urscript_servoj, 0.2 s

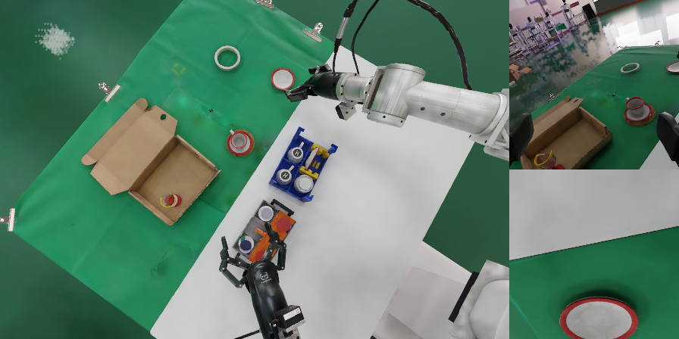R joints 29 27 -112 76 5 -45 -51, 518 -343 89, 62 -17 -77, 26 97 0, 105. L joints 9 -21 81 -87 -128 47 49, 398 131 266, 79 -59 -15, -60 -71 -37, 106. Camera 402 84 886, 8 -13 -99, -83 -55 0
servoj([0.5062, 0.4688, -1.9596, 1.3337, 0.0930, -0.7850, -0.8853]) # right
rq_move(30) # right
servoj([0.1585, -0.3738, 1.4093, -1.5249, -2.2265, 0.8228, 0.8554]) # left
rq_move(27) # left

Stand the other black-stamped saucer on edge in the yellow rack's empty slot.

servoj([0.5034, 0.4732, -1.9569, 1.3320, 0.0960, -0.7824, -0.8843]) # right
rq_move(26) # left
